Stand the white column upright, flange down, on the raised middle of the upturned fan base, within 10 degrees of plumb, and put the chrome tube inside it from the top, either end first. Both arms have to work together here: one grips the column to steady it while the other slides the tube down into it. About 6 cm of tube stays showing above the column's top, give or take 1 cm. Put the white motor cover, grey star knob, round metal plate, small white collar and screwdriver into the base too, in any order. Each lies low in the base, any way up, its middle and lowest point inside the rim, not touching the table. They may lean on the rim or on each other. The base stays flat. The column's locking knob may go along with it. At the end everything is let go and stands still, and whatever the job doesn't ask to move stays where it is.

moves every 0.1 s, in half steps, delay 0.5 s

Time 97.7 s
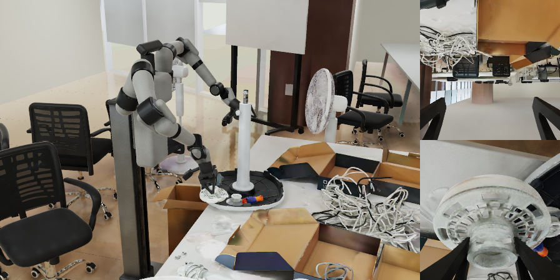C520 R501712671526596497511500599043e446607617 L554664778574558467541500591089e460575805

R512504579500478500490
R513502578500478500490
R510518573500478500490
R510532569499480498490
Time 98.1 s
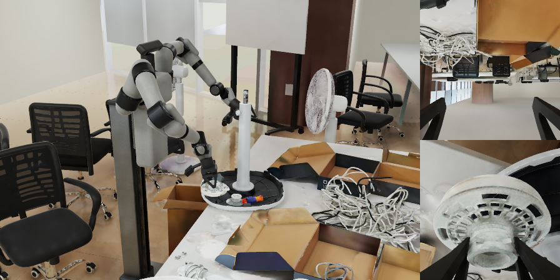C520 R502714688526597501494500600043e455612623 L554664778574558467541500591089e460575805

R505528549500486500490
R499540528503492501490
R498560511
R497560503
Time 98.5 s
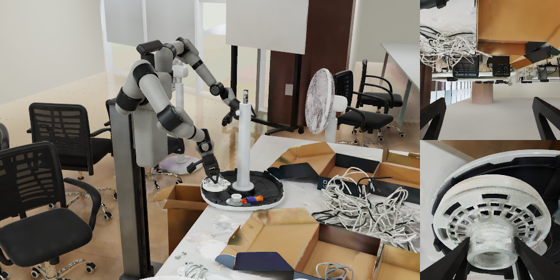C520 R504715700526597504483501598043e462617629 L554664778574558467541500591089e460575805

R491548505
R498522511502496499518
R493512505500498500518
R491506503501498502516
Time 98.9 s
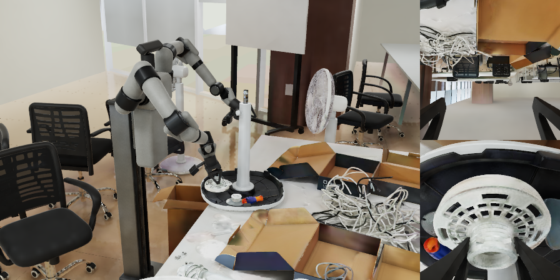C520 R506726706526596505477501597043e466624636 L554664778574558467541500591089e460575805

hold
hold
hold
hold
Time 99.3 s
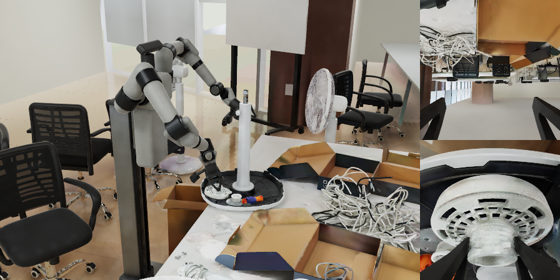C520 R505730707526596506476501597058e466628637 L554664778574558467541500591089e460575805

R501478502
R501454502
R497422497
R496410484
R480424463
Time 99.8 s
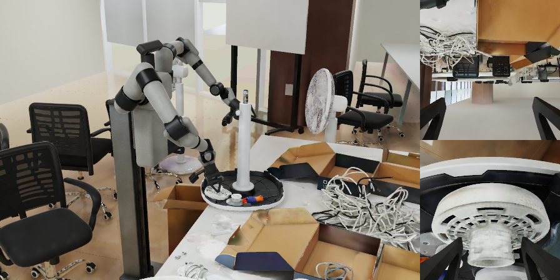C520 R505730707526596506476500597059e465626636 L554664778574558467541500591089e460575805

R463442445
R463462445
R469476456
R486486479
